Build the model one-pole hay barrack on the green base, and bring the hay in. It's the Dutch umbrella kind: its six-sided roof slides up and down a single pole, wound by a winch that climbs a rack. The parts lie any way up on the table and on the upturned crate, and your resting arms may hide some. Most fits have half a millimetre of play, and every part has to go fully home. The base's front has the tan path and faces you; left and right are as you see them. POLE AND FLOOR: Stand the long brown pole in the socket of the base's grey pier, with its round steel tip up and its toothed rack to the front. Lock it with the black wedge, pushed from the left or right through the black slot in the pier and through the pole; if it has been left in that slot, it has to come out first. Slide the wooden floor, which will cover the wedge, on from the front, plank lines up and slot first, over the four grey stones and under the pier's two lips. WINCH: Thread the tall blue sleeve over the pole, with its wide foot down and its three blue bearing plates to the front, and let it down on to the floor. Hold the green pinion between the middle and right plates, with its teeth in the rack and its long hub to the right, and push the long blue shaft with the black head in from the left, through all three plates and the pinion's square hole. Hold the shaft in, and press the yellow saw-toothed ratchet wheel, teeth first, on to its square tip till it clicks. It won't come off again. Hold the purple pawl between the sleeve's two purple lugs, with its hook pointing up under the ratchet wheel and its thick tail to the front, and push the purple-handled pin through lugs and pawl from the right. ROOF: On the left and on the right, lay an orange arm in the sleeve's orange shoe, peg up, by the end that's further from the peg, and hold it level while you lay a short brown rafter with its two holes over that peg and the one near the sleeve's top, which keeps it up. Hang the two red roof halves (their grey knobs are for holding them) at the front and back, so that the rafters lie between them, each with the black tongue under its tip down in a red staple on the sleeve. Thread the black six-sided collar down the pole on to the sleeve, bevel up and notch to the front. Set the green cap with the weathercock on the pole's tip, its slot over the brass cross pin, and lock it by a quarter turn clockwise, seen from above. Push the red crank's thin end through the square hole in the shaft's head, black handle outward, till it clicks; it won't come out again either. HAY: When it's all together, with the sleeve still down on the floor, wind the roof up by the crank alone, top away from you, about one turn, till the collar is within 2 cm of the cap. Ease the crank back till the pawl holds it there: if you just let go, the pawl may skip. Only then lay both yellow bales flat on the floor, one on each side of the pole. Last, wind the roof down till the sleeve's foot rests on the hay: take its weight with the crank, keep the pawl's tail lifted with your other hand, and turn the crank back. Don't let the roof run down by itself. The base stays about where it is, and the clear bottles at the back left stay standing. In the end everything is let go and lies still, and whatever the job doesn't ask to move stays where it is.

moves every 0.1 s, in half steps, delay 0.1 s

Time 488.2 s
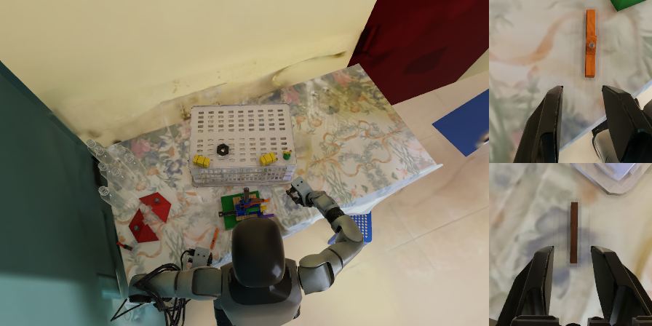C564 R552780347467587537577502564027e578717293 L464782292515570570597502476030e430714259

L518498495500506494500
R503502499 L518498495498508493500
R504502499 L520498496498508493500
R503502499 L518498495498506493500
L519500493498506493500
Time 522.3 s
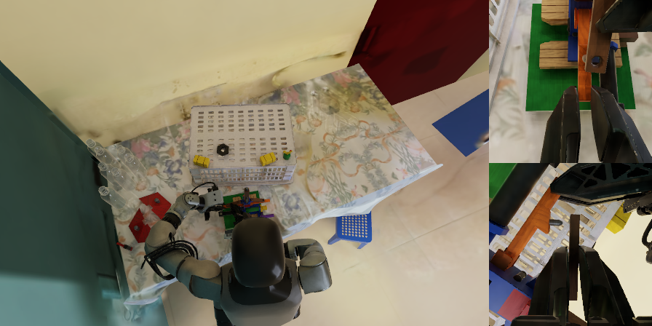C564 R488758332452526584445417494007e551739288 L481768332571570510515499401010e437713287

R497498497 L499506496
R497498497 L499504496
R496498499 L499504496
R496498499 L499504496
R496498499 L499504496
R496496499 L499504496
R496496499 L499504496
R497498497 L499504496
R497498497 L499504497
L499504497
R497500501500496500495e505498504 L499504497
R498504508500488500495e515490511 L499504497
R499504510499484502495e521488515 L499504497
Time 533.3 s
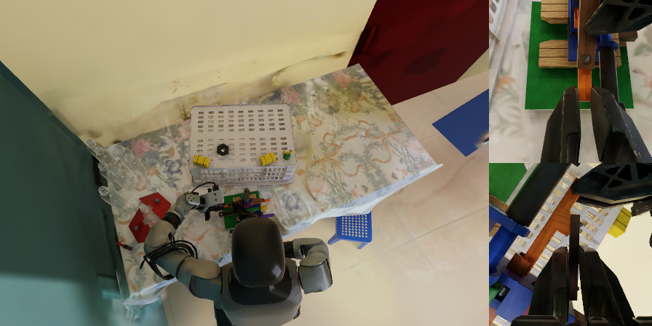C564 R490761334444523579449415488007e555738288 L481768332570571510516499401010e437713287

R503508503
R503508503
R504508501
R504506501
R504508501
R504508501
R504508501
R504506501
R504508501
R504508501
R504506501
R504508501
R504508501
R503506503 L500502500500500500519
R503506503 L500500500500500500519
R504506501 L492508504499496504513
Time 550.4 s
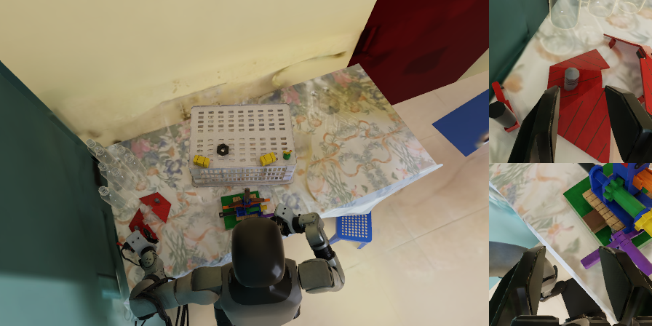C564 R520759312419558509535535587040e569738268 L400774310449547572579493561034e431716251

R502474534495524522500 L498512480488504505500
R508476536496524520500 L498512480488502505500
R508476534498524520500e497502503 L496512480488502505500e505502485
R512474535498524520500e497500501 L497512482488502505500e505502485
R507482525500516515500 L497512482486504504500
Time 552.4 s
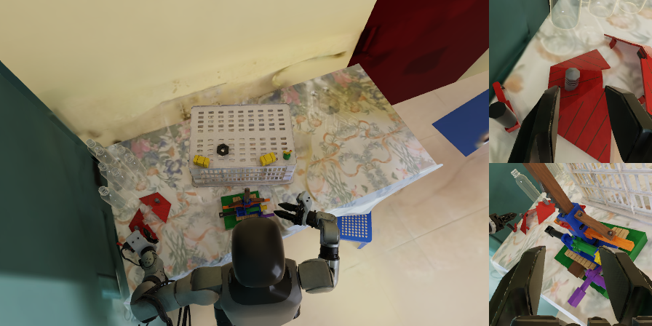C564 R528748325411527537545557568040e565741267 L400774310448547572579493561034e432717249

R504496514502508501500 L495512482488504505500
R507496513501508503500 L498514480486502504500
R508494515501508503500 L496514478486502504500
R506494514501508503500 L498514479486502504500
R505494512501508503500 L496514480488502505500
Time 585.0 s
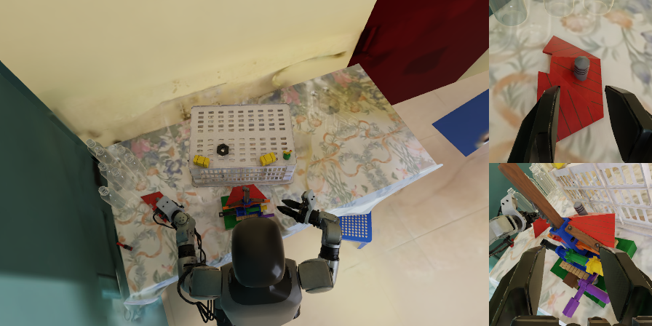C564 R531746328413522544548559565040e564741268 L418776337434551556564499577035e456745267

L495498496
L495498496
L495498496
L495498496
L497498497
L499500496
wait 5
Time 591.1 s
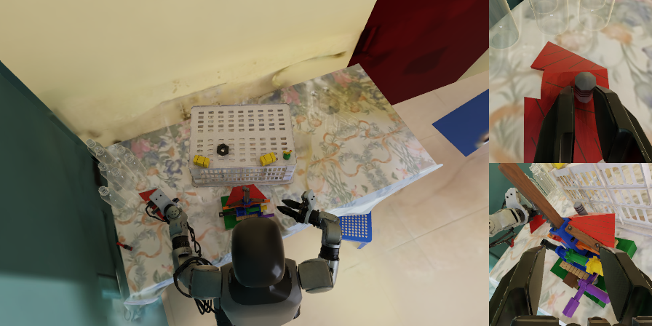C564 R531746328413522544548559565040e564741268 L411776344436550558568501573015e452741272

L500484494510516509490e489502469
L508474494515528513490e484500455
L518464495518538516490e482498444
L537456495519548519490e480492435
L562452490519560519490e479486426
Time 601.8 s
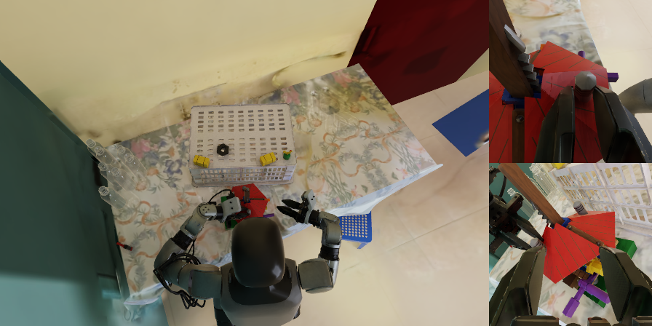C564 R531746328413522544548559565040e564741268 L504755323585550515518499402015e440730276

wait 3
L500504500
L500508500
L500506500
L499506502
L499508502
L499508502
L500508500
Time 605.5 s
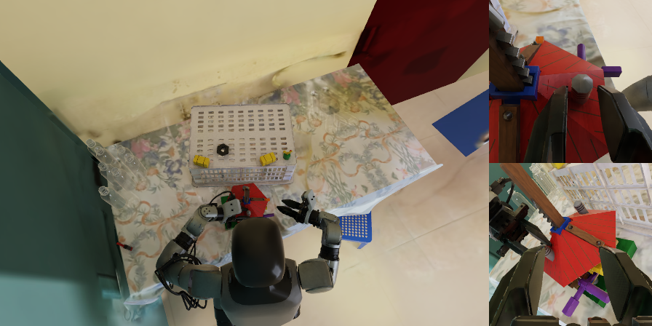C564 R531746328413522544548559565040e564741268 L504759323586550515517500401021e441732276

hold
hold
hold
hold
hold
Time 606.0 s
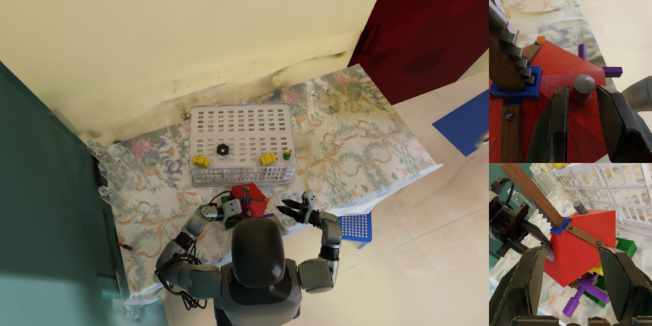C564 R531746328413522544548559565040e564741268 L504759323586550515517500401021e441731276

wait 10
L492490500
L484480497
L484478497
L488470498
L488466498500504494500
L484466499499504496500
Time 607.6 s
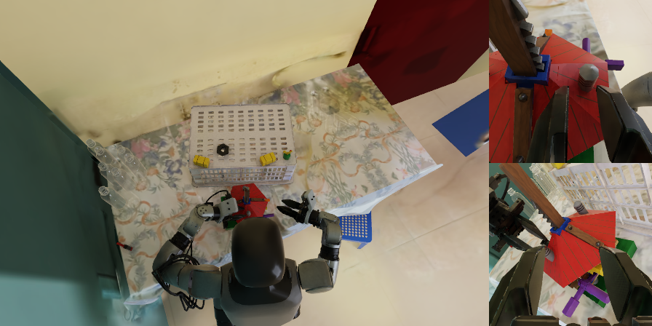C564 R531746328413522544548559565040e564741268 L499757323584552516520499402021e439729275

L484464499499504496500
L490468499499504496500
L491470508498502493500
L490470514498500493500
L481472519495498494500
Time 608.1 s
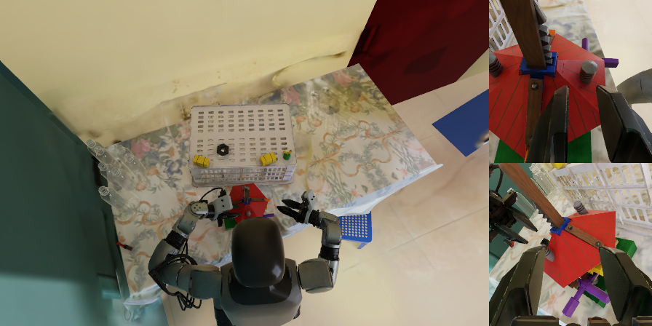C564 R531746328413522544548559565040e564741268 L495753324584552515520495402021e437726275

L480472519495496494500
L481472519494496494500
L488476513495498494500
L490476518498498493500
L492474520500494494500
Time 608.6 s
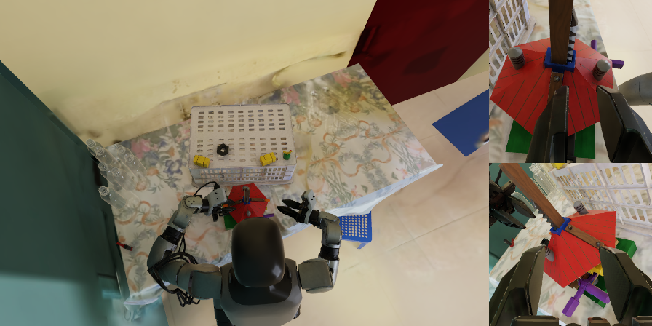C564 R531746328413522544548559565040e564741268 L491750328584552515524490403021e437724278

L492468527500492492500
L494468527500492492500
L491468529500490492500
L492468527500490492500
L494468527500492492500
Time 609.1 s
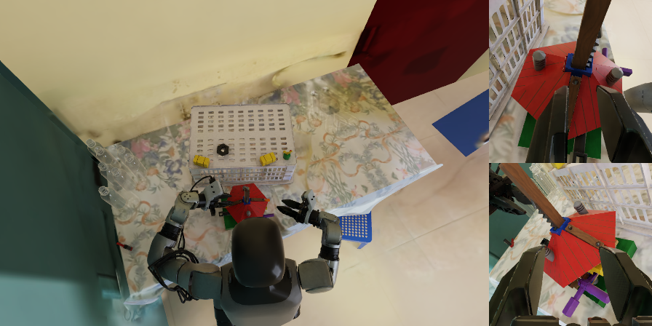C564 R531746328413522544548559565040e564741268 L489746333584550521531487406021e437723280

L495466530503490490540
L497468530503488490540
L497468530503486490531
L498468533502486492512
L498468533502488492500
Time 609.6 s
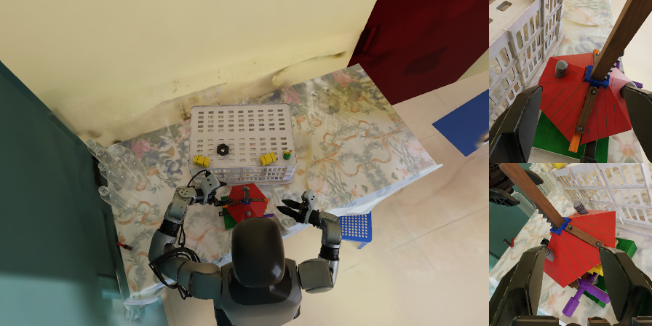C564 R531746328413522544548559565040e564741268 L487742339583548529541485410066e438722282

L499470529502490492500
L497472529504488493500
L499472531504486493500
L500470534504484493500
L500470534504484493500
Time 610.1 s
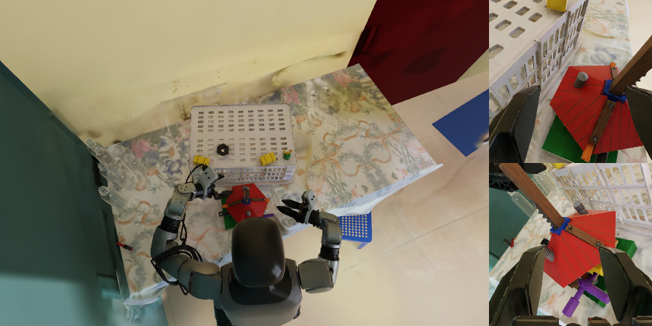C564 R531746328413522544548559565040e564741268 L486739346579547539551483415066e439722285

L498470533504486493500
L498472535504484493500
L498472535506484494500
L498474535504482495500
L497472537504482495500
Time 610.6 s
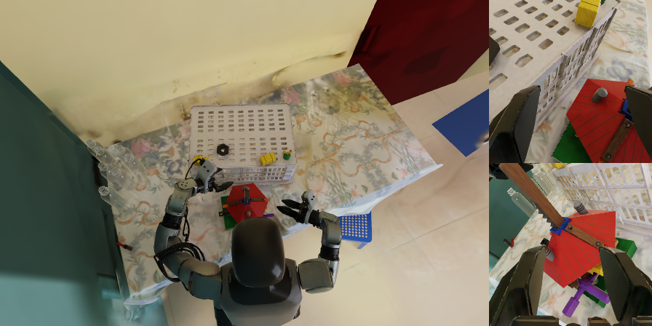C564 R531746328413522544548559565040e564741268 L484737353574546549562483423066e441722288

L499474529504486495500
L497478529504486495500
L499476531505484497500
L497476537505482497500
L497476537503480497500
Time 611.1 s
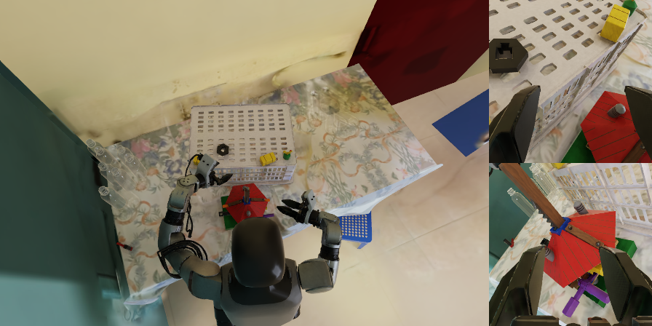C564 R531746328413522544548559565040e564741268 L483735359566547559572483433066e444722291

L495478536503478497500
L495478536501478498500
L495480536501478498500
L497482529503482499500
L498484527502482501500
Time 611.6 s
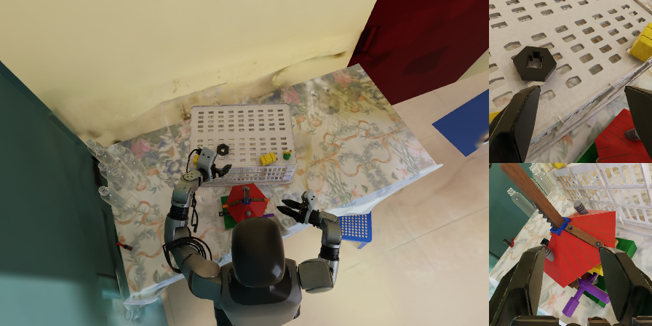C564 R531746328413522544548559565040e564741268 L480735366553550568583483448066e448722295

L497482529502482501500
L499482529500482500500
L498486527500484500500
L499488525499482502500
L499488523499482504500
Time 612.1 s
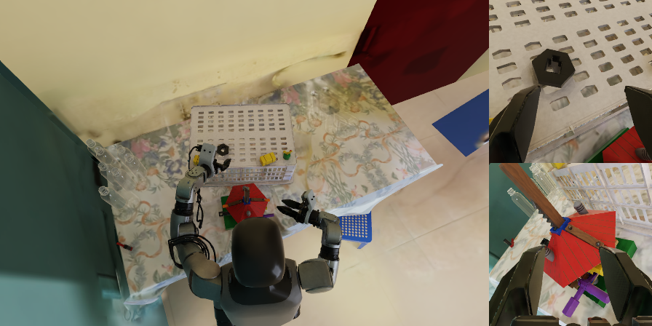C564 R531746328413522544548559565040e564741268 L479736371541554573591484461066e452721298

L498488520499484504500
L498488520499484504500
L501488517501488503500
L503488516501490504500
L502488515501488504500
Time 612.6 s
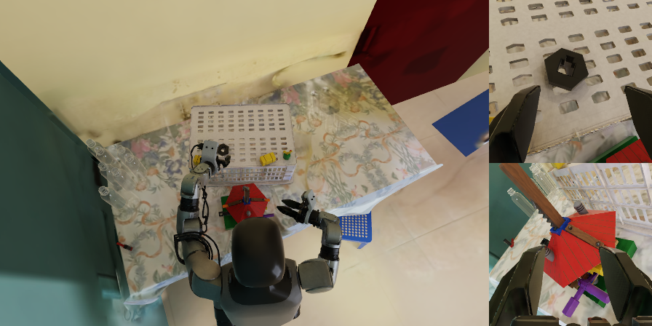C564 R531746328413522544548559565040e564741268 L478737374529559575595487473066e456721301

L504488514499488504500
L504488514499488504500
L504488514498488506500
L507490513498488508500
L507492511498488508500
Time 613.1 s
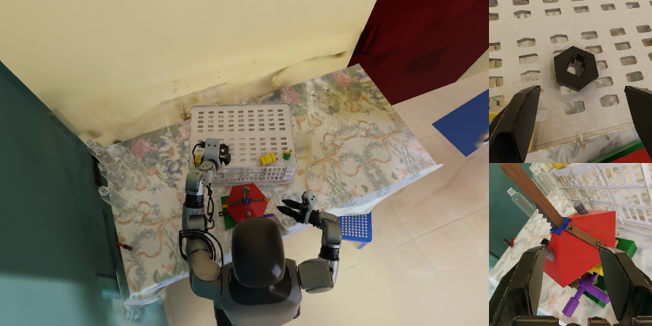C564 R531746328413522544548559565040e564741268 L477739375519565574598491483066e460719304

L507492511498488508500
L507492511498488508500
L508488509501494504500
L508488507500494506500
L510488507500494508500
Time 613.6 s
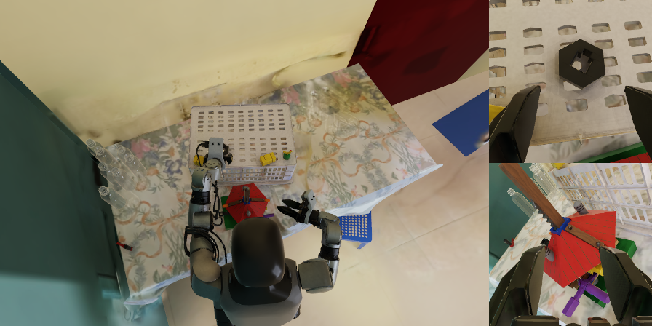C564 R531746328413522544548559565040e564741268 L477741375508570571600496492066e465718306

L510488507500494506500
L508486507
L508482509
L512480510506502500500e495488503
L512480510506502500500
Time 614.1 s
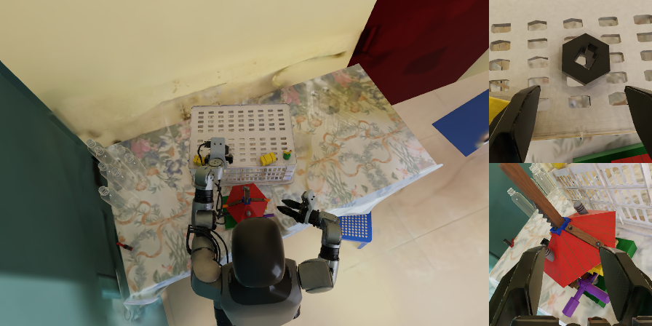C564 R531746328413522544548559565040e564741268 L476742375502573569600500497066e466718306

L518480510507504498500
L518478510508504496500
L516478509507504498500
L516478509507504498500
L514478510507504498500
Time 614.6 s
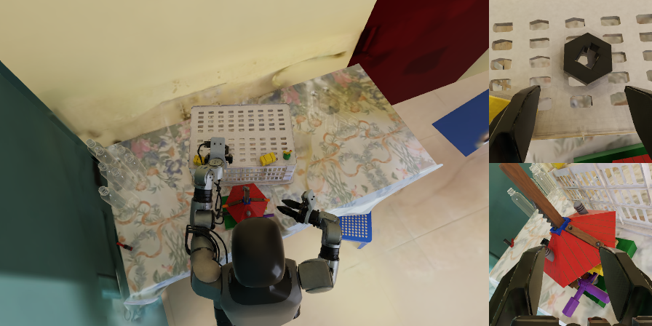C564 R531746328413522544548559565040e564741268 L477742375502573569600500497066e466717306

L514480509507504498500
L514480509507504498500
L516480509509504499500
L516480509507504498500
L521484519509504497500e507490504
L530494539512506495500e512482508
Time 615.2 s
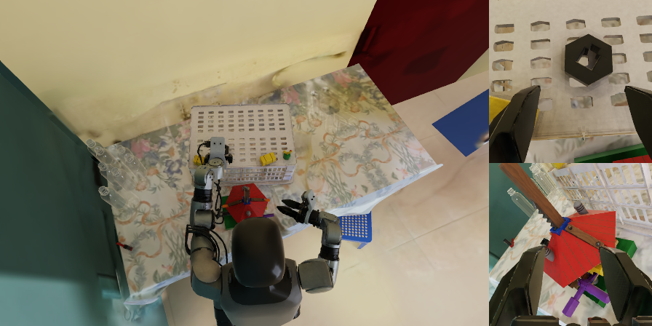C564 R531746328413522544548559565040e564741268 L477742375502573569600500497066e466717306

L531494549516508497500e515478511
L520490538513506500500e512482508
L512486521510504501500
L513480512508504500500
L515478511509504499500
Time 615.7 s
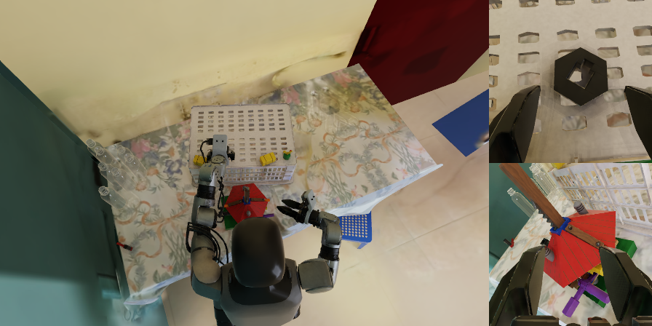C564 R531746328413522544548559565040e564741268 L479744380504571571600499495066e467715307

L515478511509504499500
L515478511509504499500
L514478510509504499500
L514478510509504499500
L514478509509504499500
L514480509509504499500
L514480510507504498500
L514480510507504498500
L512480510506504500500
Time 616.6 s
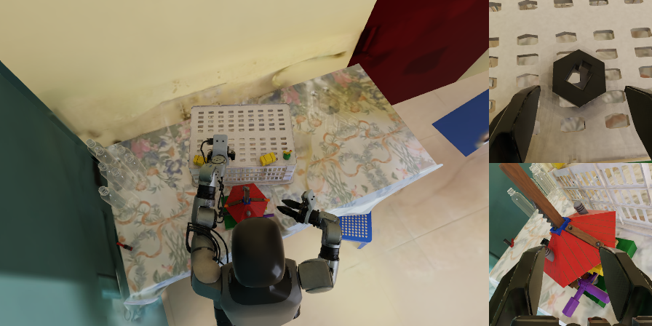C564 R531746328413522544548559565040e564741268 L479744380504571571600499495066e467715307

L514476510508504500500
L512478510508504500500
L512482514508502500500e507490504
L515490526508502500500e514480509
L512498535508502500500e522470511
L508498534508504502500e520472510
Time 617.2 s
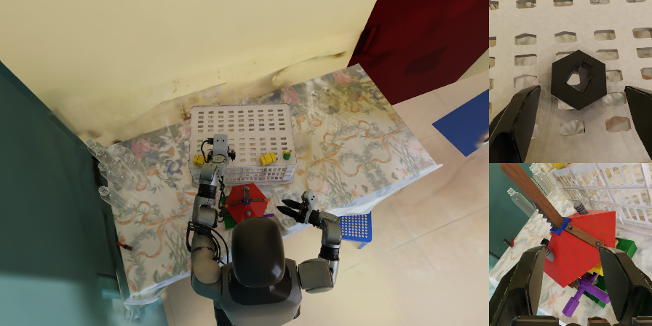C564 R531746328413522544548559565040e564741268 L480746382504570571600498495066e468714308

L504492522508504502500e513482506
L506486514508504502500
L511478512510504501500
L511478512508504500500
L513476512509504499500
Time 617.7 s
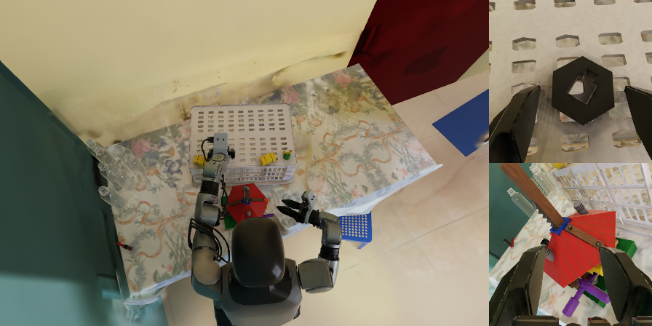C564 R531746328413522544548559565040e564741268 L479748383504571571600500495066e470711309

L511478512508504500500
L513474512509504499500
L513474512509504499500
L513476512509504499500
L513476512508504500500
L513476512508504500500
L513474512508504500500
L515474513511504499500
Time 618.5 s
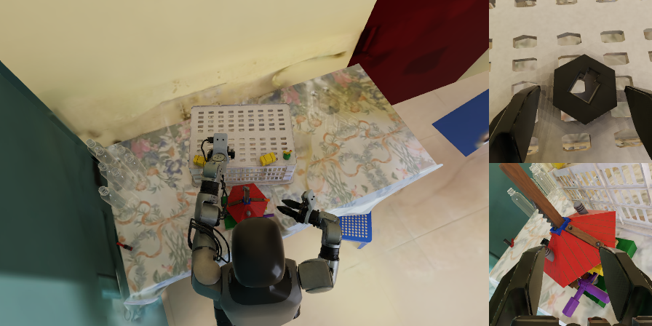C564 R531746328413522544548559565040e564741268 L478748383503571570600500496066e470711309

L515474513511504499500
L515474513509504499460
L514476510509504499460
L514476510509504499460
L515474511509504499460
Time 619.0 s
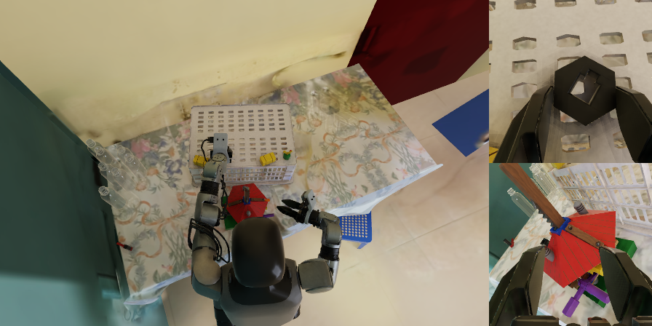C564 R531746328413522544548559565040e564741268 L479748384504570571600500495046e470711309

L514476510508504500460
L514478510506504500460
L513476512509504499490
L513476512509504499490
L513476512509504499490
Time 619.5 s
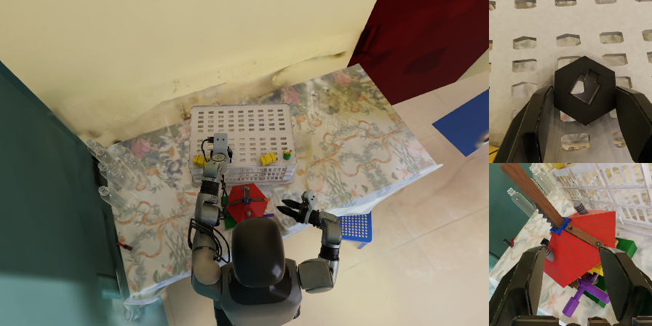C564 R531746328413522544548559565040e564741268 L479748383503571571600500496046e470711309

L513476512509504499490
L513476512509504499490
L513476512509504499490
L513476512508504500490
L513476512508504500490
L510482509506504500490
L510482507506504500490
L508482507506502502490
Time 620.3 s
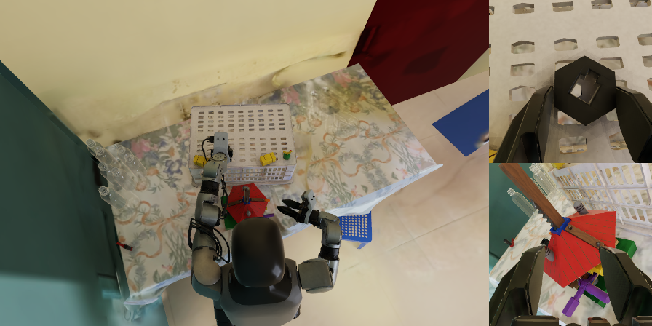C564 R531746328413522544548559565040e564741268 L479747384504570571600499495046e470711309

L508482507506502502490
L506486506
L510484507506504500490
L510484507506504500490
L508484507506502500490
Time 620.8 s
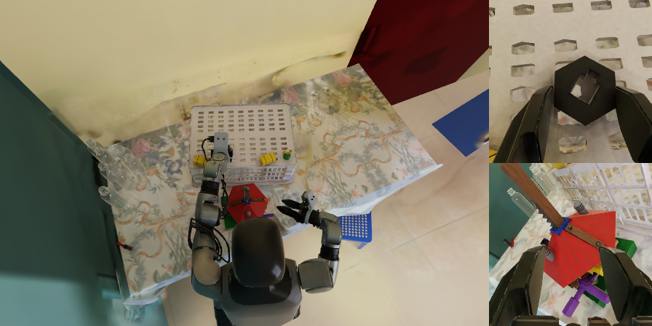C564 R531746328413522544548559565040e564741268 L479746384504570572600500495046e470711309

L506488506
L508488507
L508488507
L508488507
L509488505
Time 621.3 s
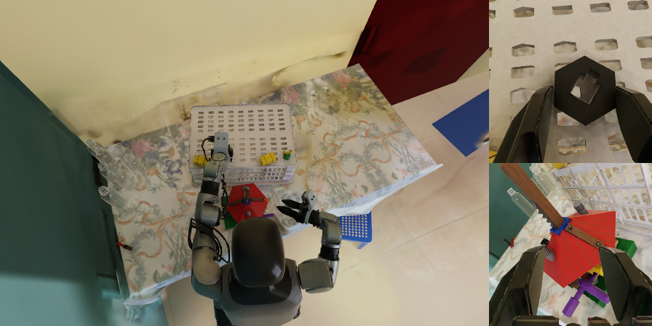C564 R531746328413522544548559565040e564741267 L479746384504569572600500495046e470711309

L508486507
L508486507
R494500498504498499524 L509476505
R489502495508496496524 L511462505
R486502491510494495513 L511450505504504499490
R488504492509496497500 L510450507505504497490
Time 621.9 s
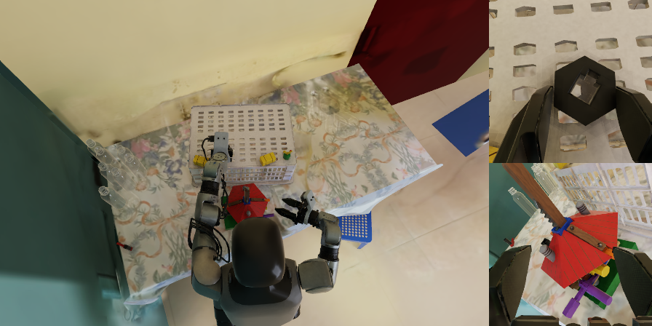C564 R529746327412522543547557568063e563741266 L480744384503570572600500495046e470711309

R483504488514494496500 L520466502505508491490
R476504484518492495500 L530478497505510485490
R470502480521490492500 L537478497508512480490
R477500487518492495500 L532480497507510483490
R478500485519492493500 L529480494508510481490
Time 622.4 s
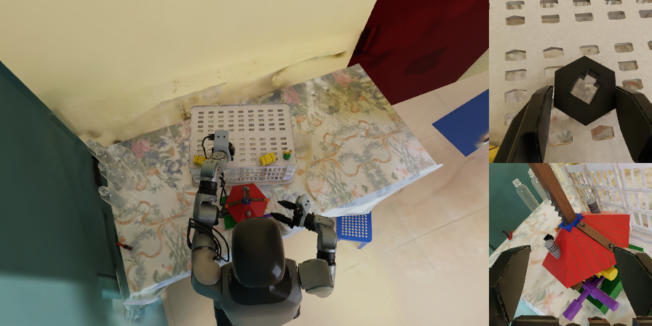C564 R525747324411520541545547576063e561742262 L483741383512569572599492491046e469711309

R476500482521492494500 L532480491507512479490
R471500478523490493500 L533480489508514475490
R476498482519492493500 L531478493509512478490
R476498482519492491500 L526478489509512478490
R475498480521492492500 L524478484510514476490
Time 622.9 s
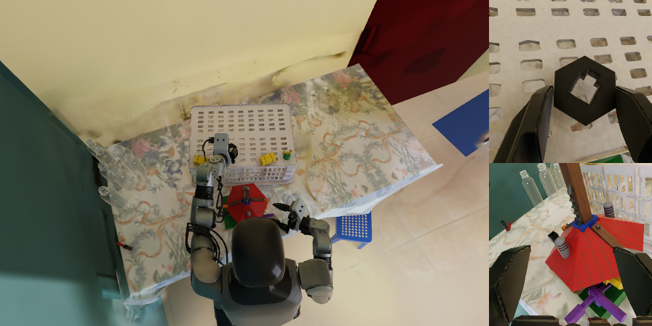C564 R521747321410518539543534584063e560742258 L487741380526565572596478484046e466716306

R472500477524492491500 L522478482510514474490
R477500480519494493500 L523476488511512478490
R476500482519494491500 L519474485511512478490
R475500480521494492500 L512474481511512478490
R472502477522494490500 L512476476512514474490
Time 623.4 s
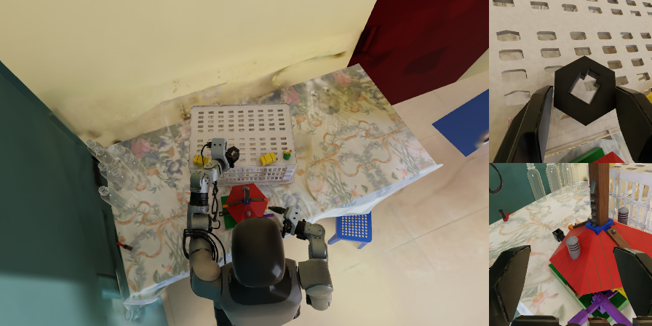C564 R516747317409519538541519589063e558741253 L489740375540557571591465477046e462722303

R475500480519494491500 L512474481511514478490
R472502481518494491500 L510476480510512480490
R472506481517494493500 L509476478510512480490
R469508480515494492500 L508480475510512480490
R469510480515494492500 L506476475512512481490
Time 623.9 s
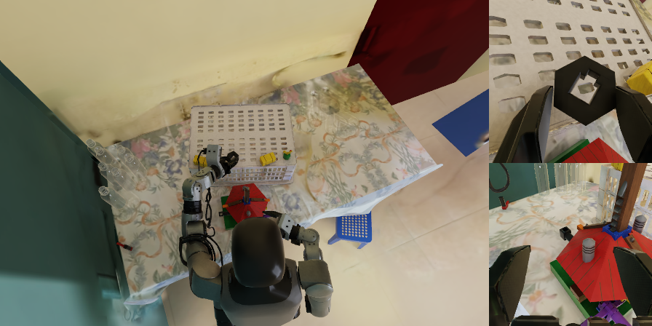C564 R511748313409520537538504592063e557741249 L489739370553548570583454469046e458726298

R470512480513494491500 L507478479512512483490
R472512481511494493500 L504478480509510484490
R470514480508494496500 L504480480509510484490
R469514480507492498500 L503484478509510484490
R467514479507492498500 L503484476509510484490
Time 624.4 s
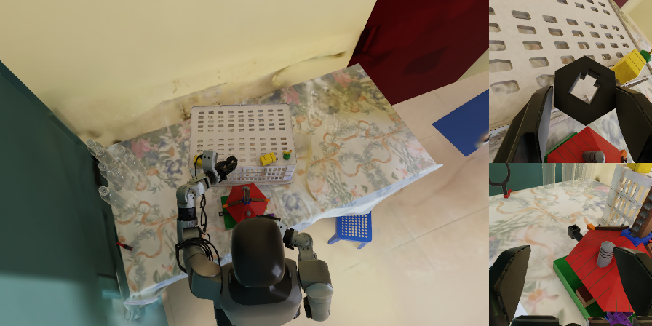C564 R506751309409522535534495594063e556740247 L488739365561541568576447462046e454730294

R467514479506492495500 L503482478511510485490
R467516479505492497500 L503482478511510485490
R470514480505494497500 L502482482510508486490
R474512482503494499500 L501484477509508486490
R476508482502494501500 L500488473509508486490
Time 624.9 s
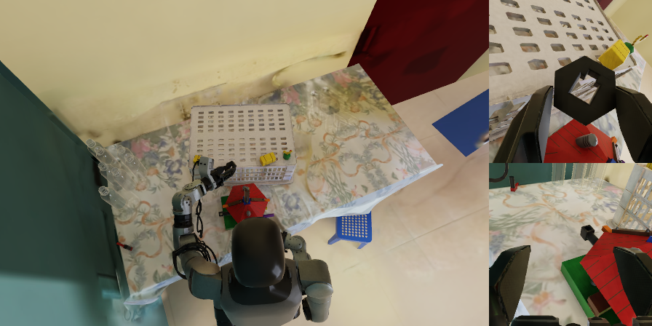C564 R501755306408523532530490595063e554740246 L487739360568533565570443457046e452733289

R476508482502494501500 L499490470509510486490
R476506482501494503500 L501488471510510486490
R476506484500494500500 L499488470511510485490
R476508482500494500500 L499490468509510484490
R479506485 L500486479508508488490
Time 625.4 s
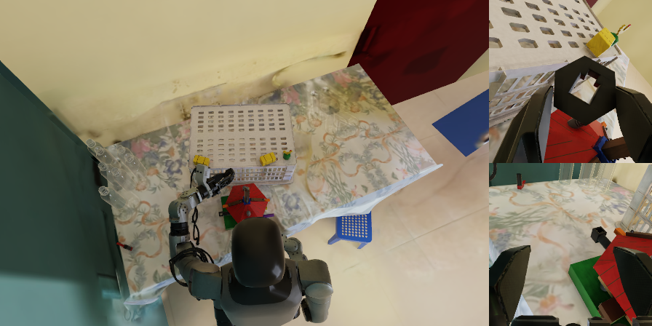C564 R497757304407524529526489596063e554740246 L486741352574526562562438451046e449735283

R486502490 L500488479507508490490
R490498493 L499494475507508490490
R492498493 L499500470507508490490
R492498493 L499498470508508488490
R494498494 L496498472507508490490
